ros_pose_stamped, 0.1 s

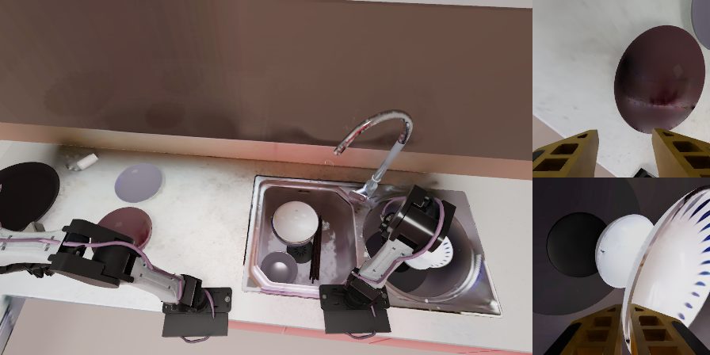R 172 -461 156, 3 -57 -82, 10 -81 57, 4. L 102 559 370, 40 -9 -91, 69 -63 36, 40. Camera -169 27 1145, 54 -1 -84, -2 -100 -1
right_pose: {position: {x: 0.1725, y: -0.4611, z: 0.1557}, orientation: {x: 0.952, y: 0.052, z: 0.001, w: 0.302}}
right_gripper: {position: 0.0040}
left_pose: {position: {x: 0.1023, y: 0.5591, z: 0.3700}, orientation: {x: 0.889, y: 0.409, z: 0.165, w: 0.126}}
left_gripper: {position: 0.0403}

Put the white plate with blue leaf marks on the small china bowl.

right_pose: {position: {x: 0.1799, y: -0.4656, z: 0.1221}, orientation: {x: 0.951, y: 0.020, z: -0.003, w: 0.308}}
right_gripper: {position: 0.0000}
left_gripper: {position: 0.0402}
